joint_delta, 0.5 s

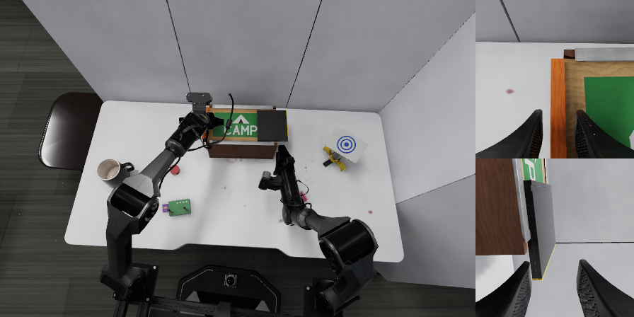R joints 32 112 -37 23 -63 -93, 423 -137 162, 98 18 -13, 14 -8 99, 35. L joints -24 123 -106 22 46 -37, 530 131 165, 58 2 -82, 4 -100 0, 25. Camera 52 -18 996, 37 3 -93, 7 -100 0

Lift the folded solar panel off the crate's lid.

R408511481380562498505 L500500500500500500501
